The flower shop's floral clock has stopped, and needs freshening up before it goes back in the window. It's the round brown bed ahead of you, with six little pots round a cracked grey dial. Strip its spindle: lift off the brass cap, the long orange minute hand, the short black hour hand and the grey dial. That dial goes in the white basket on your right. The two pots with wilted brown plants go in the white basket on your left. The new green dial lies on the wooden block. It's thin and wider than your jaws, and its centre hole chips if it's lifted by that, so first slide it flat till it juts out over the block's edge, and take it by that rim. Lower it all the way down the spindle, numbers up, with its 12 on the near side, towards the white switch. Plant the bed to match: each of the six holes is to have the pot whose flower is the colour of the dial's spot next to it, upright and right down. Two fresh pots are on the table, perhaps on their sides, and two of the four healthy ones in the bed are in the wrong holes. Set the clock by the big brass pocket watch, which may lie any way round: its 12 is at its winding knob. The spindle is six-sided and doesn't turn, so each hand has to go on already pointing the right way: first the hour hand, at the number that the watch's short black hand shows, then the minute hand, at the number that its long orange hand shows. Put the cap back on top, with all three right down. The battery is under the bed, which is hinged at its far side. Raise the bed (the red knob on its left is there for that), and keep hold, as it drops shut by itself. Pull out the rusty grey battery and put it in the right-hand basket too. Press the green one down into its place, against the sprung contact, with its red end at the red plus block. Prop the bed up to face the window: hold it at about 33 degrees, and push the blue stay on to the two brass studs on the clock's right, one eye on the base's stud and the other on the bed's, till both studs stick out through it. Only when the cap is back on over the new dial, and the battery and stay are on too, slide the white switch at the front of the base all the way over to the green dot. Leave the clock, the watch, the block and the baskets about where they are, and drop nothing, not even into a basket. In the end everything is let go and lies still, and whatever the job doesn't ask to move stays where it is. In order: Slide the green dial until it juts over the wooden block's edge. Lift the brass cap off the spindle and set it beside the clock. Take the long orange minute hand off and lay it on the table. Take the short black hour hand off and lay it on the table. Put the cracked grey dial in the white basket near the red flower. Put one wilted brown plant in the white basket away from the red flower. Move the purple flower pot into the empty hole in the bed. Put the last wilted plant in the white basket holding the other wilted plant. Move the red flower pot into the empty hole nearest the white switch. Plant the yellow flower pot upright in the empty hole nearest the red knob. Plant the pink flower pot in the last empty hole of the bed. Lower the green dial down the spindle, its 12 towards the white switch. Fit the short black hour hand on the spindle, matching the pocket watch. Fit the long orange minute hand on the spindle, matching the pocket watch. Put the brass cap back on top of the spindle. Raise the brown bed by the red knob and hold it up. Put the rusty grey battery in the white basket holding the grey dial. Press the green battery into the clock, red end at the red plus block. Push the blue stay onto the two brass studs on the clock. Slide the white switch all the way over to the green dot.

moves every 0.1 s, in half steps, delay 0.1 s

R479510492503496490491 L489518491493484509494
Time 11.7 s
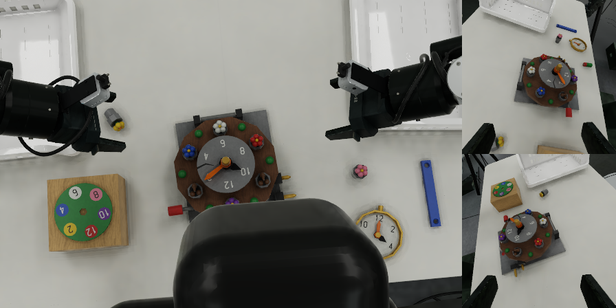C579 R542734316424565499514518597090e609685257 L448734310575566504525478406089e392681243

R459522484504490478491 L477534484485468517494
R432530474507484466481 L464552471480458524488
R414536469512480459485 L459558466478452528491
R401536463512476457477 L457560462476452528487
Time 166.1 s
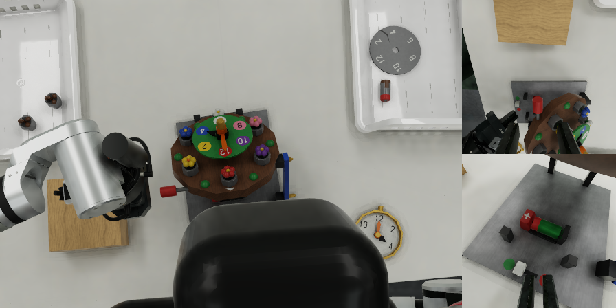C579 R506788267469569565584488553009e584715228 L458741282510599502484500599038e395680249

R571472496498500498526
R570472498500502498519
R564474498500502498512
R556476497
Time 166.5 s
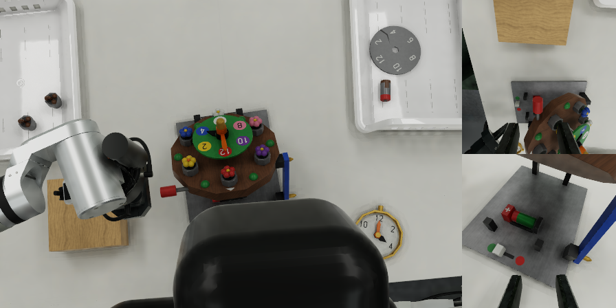C579 R519782266469569565584488553036e596709228 L458741282510599502484500599038e395680249

R534488499
R514498501
hold
hold
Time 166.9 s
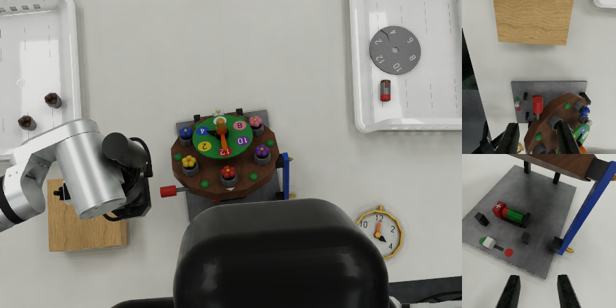C579 R524780266469569565584488553039e601706228 L458741282510599502484500599038e395680249

hold
hold
hold
hold
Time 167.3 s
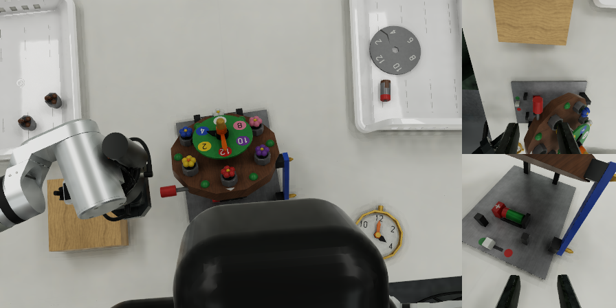C579 R524780266469569565584488553039e601706228 L458741282510599502484500599038e395680249

hold
hold
hold
hold
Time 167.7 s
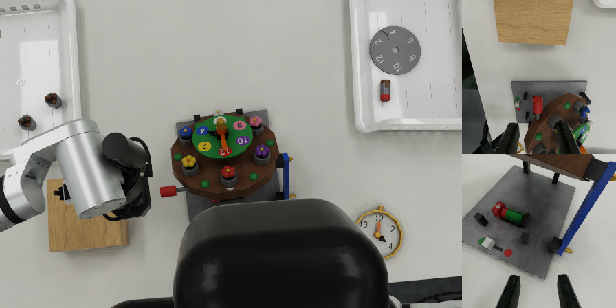C579 R525780266469569565584488552039e601706228 L458741282510599502484500599038e395680249

hold
hold
hold
hold
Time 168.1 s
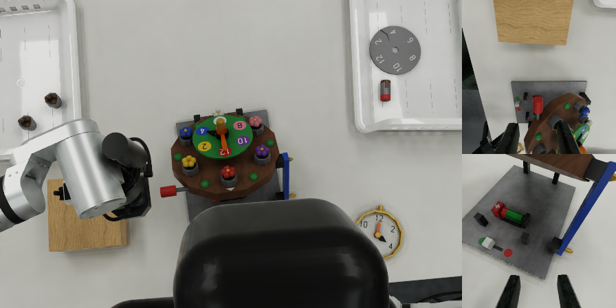C579 R525780266469569565584488552039e601706228 L458741282510599502484500599038e395680249

done
